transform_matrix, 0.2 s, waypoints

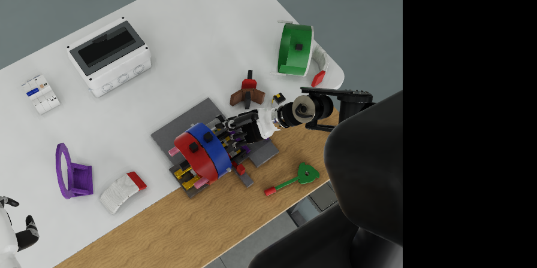R 443 -54 125, 69 67 27, 53 -22 -82, 22, tips -110 116 151, -124 163 166, -106 114 121, -122 112 104, -143 110 95. L 416 408 291, 46 -64 -61, 88 24 42, 27, tips 48 113 187, 51 176 197, 52 125 145, 71 130 131, 93 133 126. Camera 27 244 1173, 36 -22 -91, -52 -85 0
right matrix: 0.491 0.532 0.689 0.443 -0.705 -0.221 0.674 -0.054 0.511 -0.817 0.267 0.125; gripper: 0.022; thumb: -0.110 0.116 0.151; index: -0.124 0.163 0.166; middle: -0.106 0.114 0.121; ring: -0.122 0.112 0.104; little: -0.143 0.110 0.095
left matrix: 0.118 0.878 0.465 0.416 0.732 0.239 -0.638 0.408 -0.671 0.415 -0.614 0.291; gripper: 0.027; thumb: 0.048 0.113 0.187; index: 0.051 0.176 0.197; middle: 0.052 0.125 0.145; ring: 0.071 0.130 0.131; little: 0.093 0.133 0.126

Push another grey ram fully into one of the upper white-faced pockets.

right matrix: 0.496 0.525 0.691 0.443 -0.701 -0.227 0.676 -0.053 0.512 -0.820 0.256 0.126; gripper: 0.014; thumb: -0.111 0.116 0.151
left matrix: 0.118 0.878 0.464 0.416 0.732 0.239 -0.638 0.408 -0.671 0.415 -0.614 0.291; gripper: 0.030; index: 0.051 0.175 0.197
